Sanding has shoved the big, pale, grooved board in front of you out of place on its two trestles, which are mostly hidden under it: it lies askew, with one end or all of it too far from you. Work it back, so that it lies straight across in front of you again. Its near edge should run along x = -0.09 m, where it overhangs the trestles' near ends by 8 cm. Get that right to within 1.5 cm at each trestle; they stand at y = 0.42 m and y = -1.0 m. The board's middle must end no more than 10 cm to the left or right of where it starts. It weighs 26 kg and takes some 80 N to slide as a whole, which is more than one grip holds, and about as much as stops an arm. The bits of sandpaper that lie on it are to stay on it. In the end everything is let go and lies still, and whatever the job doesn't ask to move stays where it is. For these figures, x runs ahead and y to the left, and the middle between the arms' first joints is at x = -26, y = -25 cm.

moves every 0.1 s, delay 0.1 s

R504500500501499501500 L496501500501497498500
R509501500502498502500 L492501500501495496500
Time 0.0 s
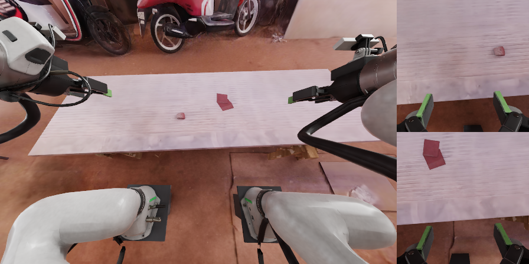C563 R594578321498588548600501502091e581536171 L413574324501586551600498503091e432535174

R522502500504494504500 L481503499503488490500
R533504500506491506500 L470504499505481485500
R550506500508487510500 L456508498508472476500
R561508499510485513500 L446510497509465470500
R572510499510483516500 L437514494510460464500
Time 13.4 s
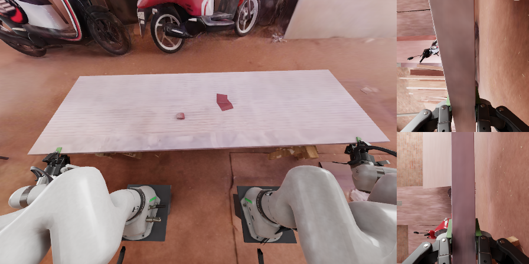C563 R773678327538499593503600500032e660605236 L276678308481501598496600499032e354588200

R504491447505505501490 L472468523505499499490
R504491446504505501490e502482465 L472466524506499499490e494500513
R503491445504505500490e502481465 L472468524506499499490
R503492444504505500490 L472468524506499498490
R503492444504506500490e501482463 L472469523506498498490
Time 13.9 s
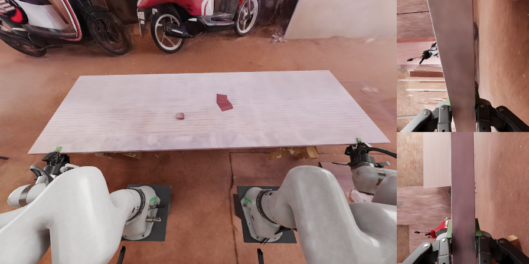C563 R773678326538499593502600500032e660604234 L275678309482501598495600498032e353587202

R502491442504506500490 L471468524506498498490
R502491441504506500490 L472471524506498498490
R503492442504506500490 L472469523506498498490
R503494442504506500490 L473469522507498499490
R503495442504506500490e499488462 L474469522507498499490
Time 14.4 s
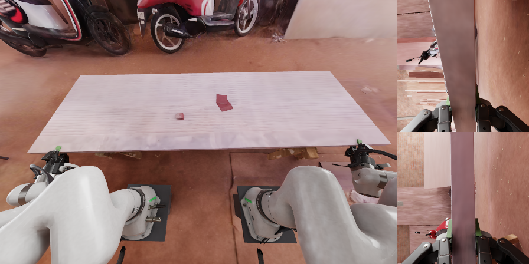C563 R772678323538498592502600501032e661602232 L274678310482502598496600497032e352587203

R502494440504506500490 L473469522507498499490
R502494439504506500490 L473470523507499499490
R502494439503506500490 L473470523507499499490e495504514
R501495439503506500490 L473468523507499499490e495503514
R501495438503506501490 L473468524507499499490
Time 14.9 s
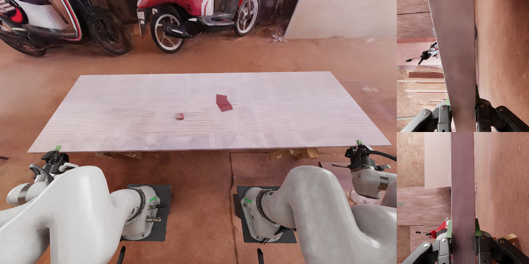C563 R771678321539498592502600501032e661601230 L273678311483502599496600498032e352588204

R501495438503507501490 L473468523506499499490
R501495439503507500490 L474469523507498499490
R501493439503507500490 L475468522507498499490
R501492438503507500490e496483456 L474466523507498499490e496501511
R500491436503507500490 L474466523507498499490
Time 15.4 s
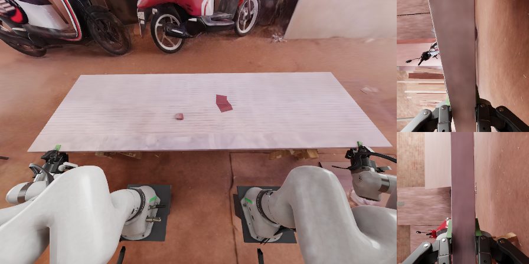C563 R770678319539498592502600501032e661600229 L272678312484502599496600497032e351588206

R500490436503507501490 L474468523507499499490
R500487435503507501490e495478452 L474470523507499499490
R499486433503507501490 L474470524506499499490
R498486433503507500490 L474471525507499499490e495506514
R498485434503507500490 L474471525507499499490e495506514
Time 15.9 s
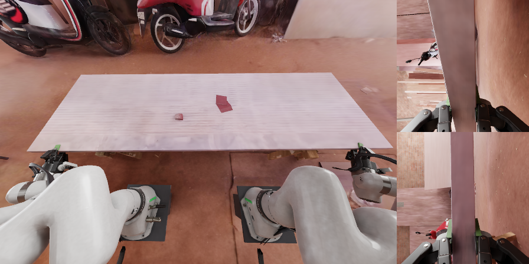C563 R769678316540499592502600500031e661598226 L271678312484502599496600497032e351588207

R499485436504507500490 L475469525507499499490e495505514
R498483434504507500490e492477449 L474470525506499498490
R497482432504507500490e492476447 L474469526506499498490
R497482433504507500490 L475471525506499498490
R499483437504507500490 L476469525507499498490e496505513
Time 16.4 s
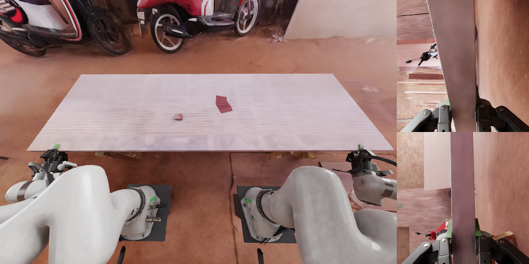C563 R768678313540499591502600500032e661596224 L270678313484502599496600497032e350588209

R499484440504507500490 L477470524507499498490e496505512
R500484443504506500490 L478468524507500498490e497503511
R501484445504506500490 L479470523506500498490
R502484447504506499490e492487461 L479470522506499498490
R502484447504506500490e492487461 L479471522506499499490
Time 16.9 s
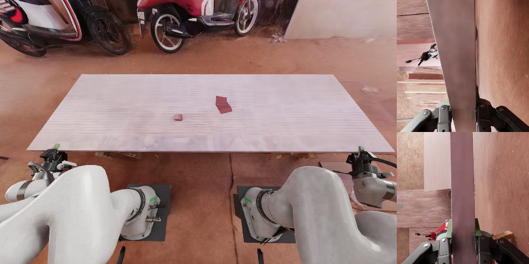C563 R767678311541499591502600500032e661595222 L269678314484502599496600498032e350588210

R502484448504506499490 L480473522506499499490
R502483449504506499490 L480474522506499499490
R500500500500500500490 L500500500500500500490
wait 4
Re500500500
Re500500500
hold
R498499488501500500490 L497494505502500500490
R497495475502499500490 L494487509503501499490
R495493466 L491481513505501499490
R494491457503499500490 L489476516506502499490
R493490452504499500490e493493465 L488474518506502499490
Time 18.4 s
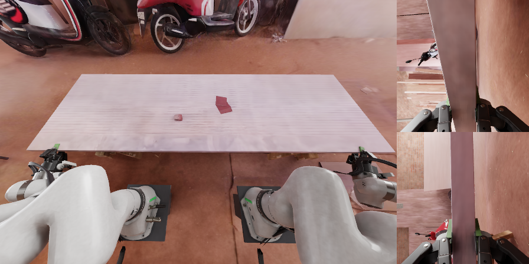C563 R767678310541500591502600500032e661595221 L269678314484502599496600498032e350588210

R492490448504499500490e492494461 L487472519507502499490
R491490444504500500490 L486472521507502499490
R491488442505500500490 L485472522507502498490
R491487441505501501490 L485471523507502498490e497505512
R490487440505502501490 L485472523507502498490
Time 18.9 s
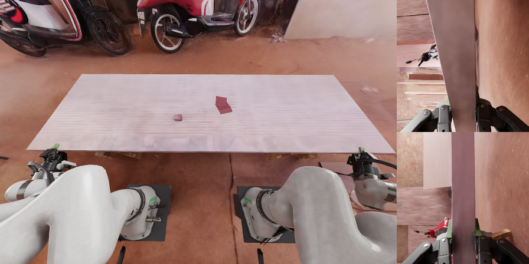C563 R767678309539500592503600499032e660594220 L269678314485502599496600498032e350588211

R490485440505502501490 L484470524507503498490e496505513
R489482438505502501490e488482449 L484469524507503498490
R488480436505502501490e487481446 L483469525507502498490
R488480437505503501490 L484468525507502498490
R489481439505503501490 L485465525507502498490e497502511
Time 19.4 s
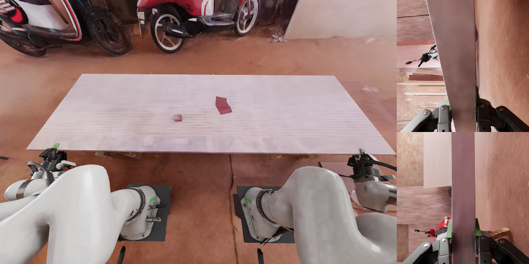C563 R765678306539499592503600499032e660594219 L268678315485502599496600497032e349589212

R489482442504503501490 L485465525507503498490e497502511
R488479440504503501490e486480449 L485466525507503498490
R487479438504504501490e485479447 L485466526507503499490
R487479438505504501490 L485468526507503499490
R487477438505504501490e484478446 L485468526507502499490
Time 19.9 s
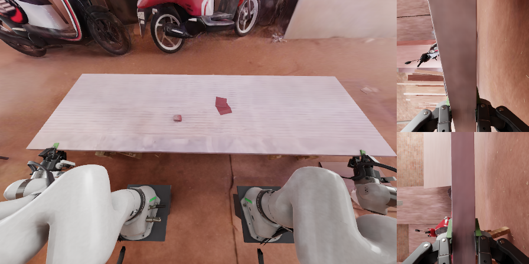C563 R765678305539500592503600499032e660593216 L267678315486502599497600497032e349589213

R486476436505504501490e483477444 L484468526507503499490
R486476437505504500490 L484469527508503499490e497506514
R486476439505504500490 L485470527508503499490e496508515
R487478442505503500490 L486472526508503499490
R488479445504503499490 L487468527508504499490e497506514
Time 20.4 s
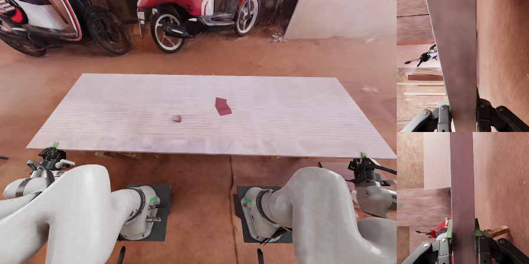C563 R763678300540500592501600499032e659592213 L266678316486502599496600497032e349589215

R488477446504503499490 L488469526508504499490
R488476446504503499490e484481454 L487468527508504499490e497505514
R487475444504503499490e483479452 L487469527507504498490
R486476444504503499490 L487469528507503499490
R487478445505503499490 L487471527507503499490
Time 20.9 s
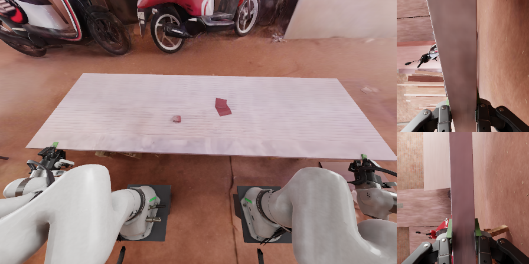C563 R762678297541501591501600499032e658591211 L265678317487502599496600497032e348590216

R487478447505503499490e483483456 L488470527507503499490e497507513
R486477445505504499490e482482454 L487471528507503499490
R486478444505504499490 L487473528507503499490
R486478445504504499490 L487474527507503499490
R486479446504503498490 L487473528507503499490e497509515
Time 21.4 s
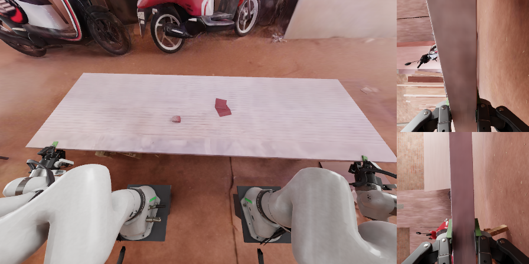C563 R762678295541500591501600499032e658590209 L264678318487502599496600498032e348590217

R486481446504503498490 L488473528507503499490
R486482445504503498490 L487470529507503498490e497507516
R485483444504503498490 L487470530507503498490e497507517
R484484442504504498490 L487470530507504498490
R483483441504504498490e480485453 L486471530507503499490
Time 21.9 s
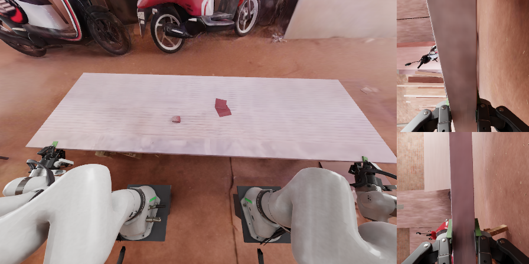C563 R761678294542500591501600499032e658590208 L264678318488502599496600498032e348590218

R482482439504504499490e479484451 L486471531507503499490
R482481439504504499490 L486469531507503498490e497507517
R482481439504504499490 L486470531507503498490
R483482442504504499490 L487468531507503498490e498506516
R483481444504504499490 L487469531507503498490e498507516
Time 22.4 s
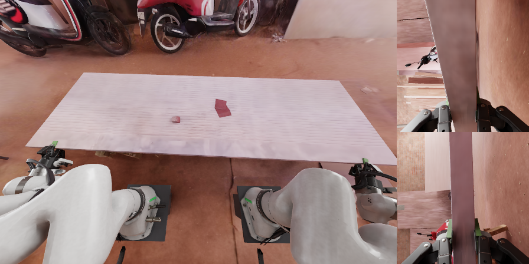C563 R760678291543500590501600500032e657589206 L263678319488502599496600498032e347591220

R484482445504503499490 L487471531507503498490e498509517
R484482446503503499490 L488471530507503498490
R485482449503503499490 L489473529507503498490
R486482450503503499490 L489473529507503498490e498509514
R486482450503503499490 L489473528507503498490
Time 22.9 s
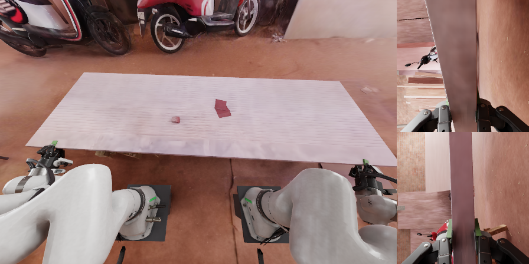C563 R759678289543500590501600500032e656589204 L263678320489502599496600498032e347591221

R486481451503503498490 L490475528507503498490
R487480453504503498490 L490476527507502498490
R500500500500500500490 L500500500500500500490
hold
L500500499
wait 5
R507492504501500499490 L506500490502501499490
R514482508502500498490 L511499480504503498490
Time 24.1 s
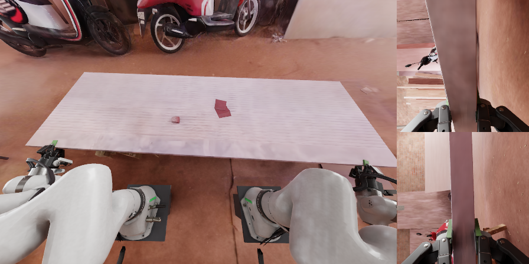C563 R759678289543500590501600499032e656588204 L262678320489502599496600498032e347592221

R519473511503501498490 L516498473505504497490
R524465514504501497490 L520498465506505496490
R526461515504501497490 L522498462507505496490
R528458517505501497490 L523498459507505496490e508505467
R530456517505501497490 L524499456507505495490e508504465
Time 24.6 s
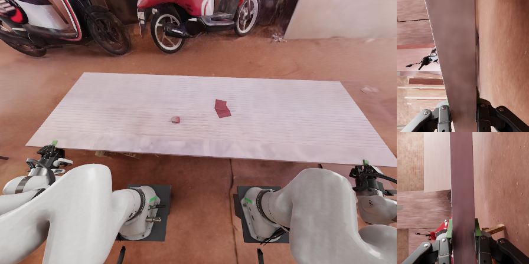C563 R759678289543501590501600498032e656588205 L263678319490501599496600498032e347592220

R531455518506501497490 L526497453507505495490
R530453518507501497490 L524498454506504495490
R529450517507501497490e501497504 L523499456505504495490e508497468
R530450517507501497490e502498505 L524498454505503495490e509496466
R529449517508501497490 L524497454505503495490
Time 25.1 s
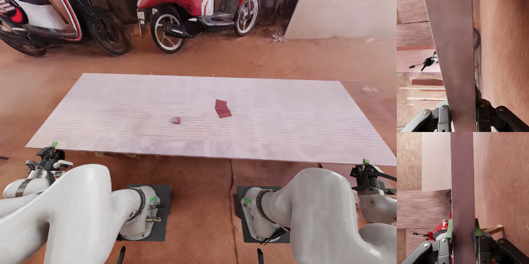C563 R761678290542503591502600496032e657588206 L264678316491499600495600501032e348593217

R529448517508501497490e501498503 L523497456505503495490
R529447518508501497490e501497502 L523498456504503495490
R528447517508501497490 L523499456504503495490
R529443518508500497490e500495501 L523497456504502495490
R529443518508500498490e500495501 L524495454504502495490e510489465
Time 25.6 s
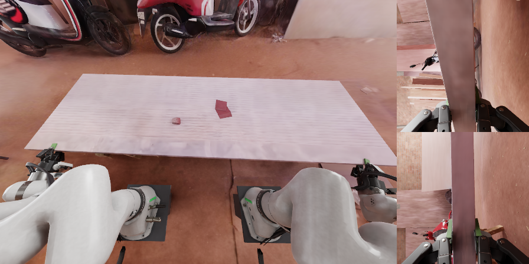C563 R762678290542503591501600496032e658588208 L265678314491498600496600501032e349593214

R530444519508500498490 L525493452504502495490
R529446518509500496490 L525492453504502496490
R500500500500500500490 L500500500500500500490
R500500500 L500500500
R496501497 L498500505
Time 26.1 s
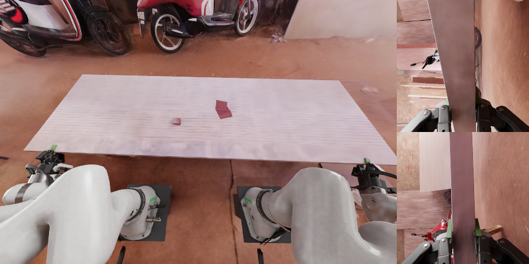C563 R763678291542504591501600495032e658588209 L266678312490498599496600502032e349593212

R496501497 L498500505
R503493501502500499490 L504501496501501499490
R510482505504500498490 L510501487501503498490
R515474508505501498490 L515500480502503497490
R520467512507501497490 L519500473502504497490
R523464513508501497490 L522499470503505497490
R525461514508501497490 L524499467503505496490
R527460516508501497490 L525499464503505496490
R528459517509501496490 L527499461503505496490
R529459517509501496490e502508507 L527498460503505496490
R529460517509501496490 L527497458503504496490e510490470
R530460517509501496490 L528496456503504496490
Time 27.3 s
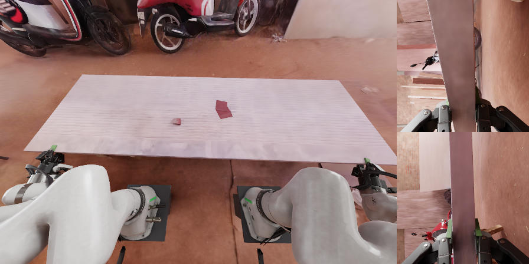C563 R763678291541504591500600495032e658588209 L266678311491498600496600502032e349593212

R530458518509501496490e503507509 L528494455503504495490e511486467
R531458518508501496490 L529492454503504495490
R530457518508501496490e502507508 L528493454503503495490
R530457518508501497490e502506508 L529491453503503495490e513484464
R531458519508501496490 L530491452503503495490
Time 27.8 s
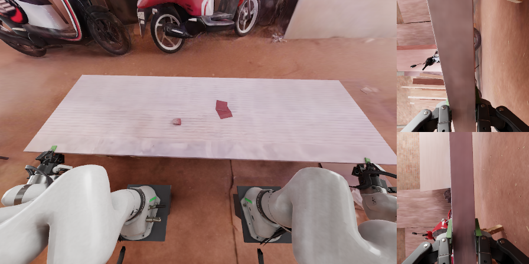C563 R764678292541504591500600495032e658589210 L267678310491498600496600501032e350593211

R530458518508501496490 L529493453503503496490
R530456518508501496490e502506508 L528492453503503496490e513485465
R530456518508501496490e502506508 L529491451503502496490
R529456518508501496490 L528494452503502496490e513486465
R529457518508501496490 L529493451503502496490e514485464
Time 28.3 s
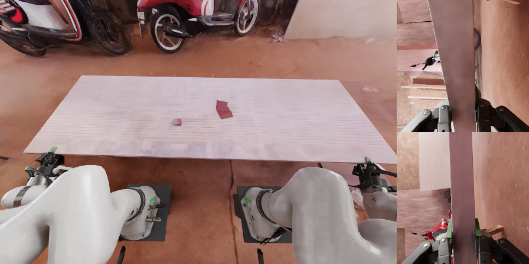C563 R765678293541504591500600495032e659589211 L268678308491498600496600501032e350592209

R529457518509501496490e502506508 L528493452503502496490e514486465
R529454518508501496490e502505508 L529493450503502496490
R530454519508501496490e502505508 L529494450503502496490
R529455518509501496490 L529495451503502496490
R529451518509501496490e502503507 L528494451503502496490e514486466
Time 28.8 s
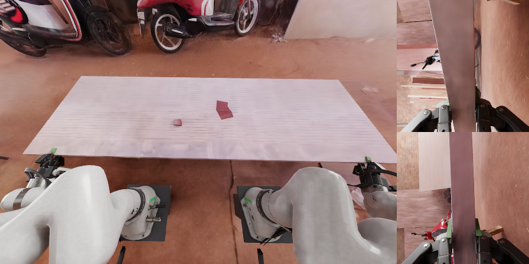C563 R766678293540505591500600495032e659590213 L269678306490498600496600501032e351592207

R529452518509501496490 L529494450503502496490
R529452518509500496490e502504507 L528493451503502496490
R529449519509500496490e501502506 L529493450503502496490e515484466
R529450519509500497490 L529492449503502496490
R528450518509500496490 L529493450503502496490
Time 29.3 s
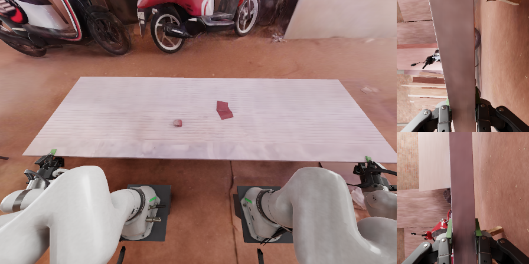C563 R768678294540505591500600494032e659590214 L270678303490498599497600502032e352592205

R527448518509500496490 L527493453503502496490
R526449518509500497490 L527494455503502497490
R527447518509500497490e501501503 L527496455503502497490
R526449518509500497490e501502503 L527498455503502497490
R527444519509500497490e501500503 L527498454503502497490
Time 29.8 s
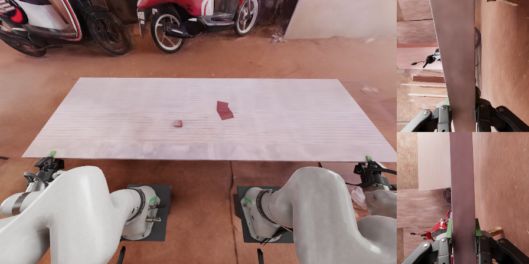C563 R768678295540505592500600494032e660591215 L271678301489498599497600502032e353591202

R527446519509500497490 L528498452503502497490
R527446519510500496490 L528497452502502497490e515487469
R528442520510500496490e501499504 L528496451502502497490
R528443520510500496490e501499504 L529497450503501497490
R527439520510500496490 L528497452503501496490
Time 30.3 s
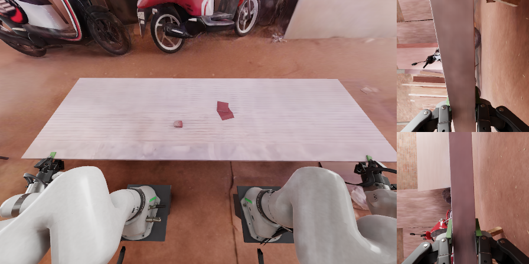C563 R769678296539506592500600494033e660591216 L272678299489498599497600502032e353591201

R527436520510500496490e500495501 L528496452503501496490e516486469
R527437520510500496490e500495500 L528495452503501496490
R526439518510500496490 L527498453502501497490e515488471
R526436519510500495490e500495499 L527497453503501497490
R526434519510500495490e500493498 L527498454503501497490
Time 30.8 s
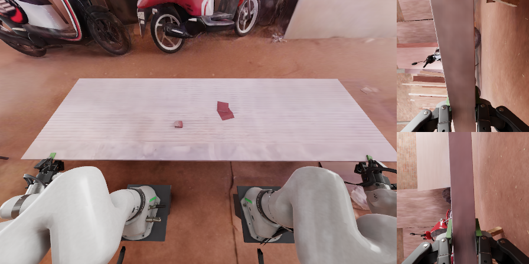C563 R770678296539506592499600494033e660591217 L272678299489498599497600502032e354591200

R525436518510500496490 L526497455503501497490
R524439517511500495490 L526496456502501497490e515487472
R525441517511500495490 L526495455502501497490
R524442517511500495490 L525495456502501497490
R523445516511500495490 L524497459503502497490
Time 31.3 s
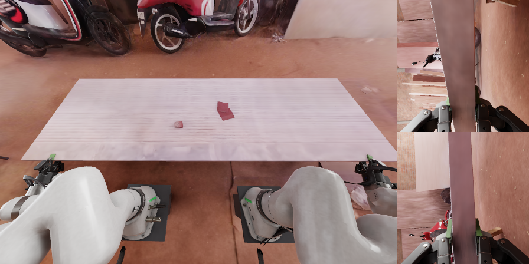C563 R771678297540507592499600493033e660592217 L273678297489498599497600502032e354590199

R522445515511500495490 L523497461503502497490e513489477
R522446515511500495490 L523497461503502497490
R522448515511500495490 L523497461503502497490
R522449515511500495490 L523497461503502497490
R500500500500500500490 L500500500500500500490
hold
R499499500
R499499499
R498499499
R497499498
R497499498
R497499498
R497499498e499497497
R497499498e499497497
R497499498
R497499498
R497499498
R497499498
R497499498
R496496489503500499490 L495495505
R495491479506499498490 L490488510
R494487472508499498490 L486482513501501499490
R493484465510498497490 L482477517
R492482461511498497490e491507466 L480475519
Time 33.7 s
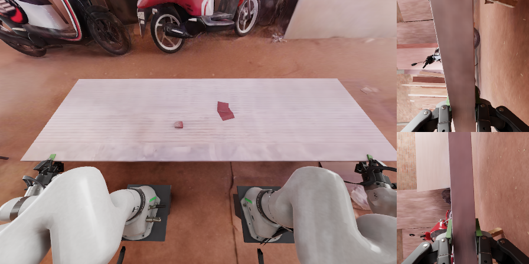C563 R770678296539506592499600494032e660592217 L273678297490500599496600500032e354589199

R492482458511499497490e490507464 L479473520503500499490
R493480457510499497490 L478474520504500498490
R493478455509499497490e489500461 L478474521505500498490
R492478453509500497490e488499459 L477474521505500497490
R492478453508500497490 L478475521506500497490
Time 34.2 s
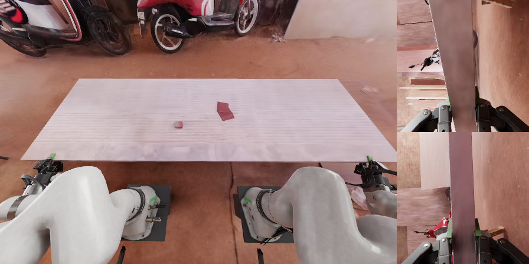C563 R769678294538503592500600497032e659594215 L272678298491502600495600498032e353589201

R493479454508501498490 L478476520506500498490
R493480455507501498490 L479475521506500498490e495506512
R492479454507501498490 L478474521506500498490e495505513
R492480452507502498490 L478474522506500498490
R491479451507502498490 L478473522506500498490
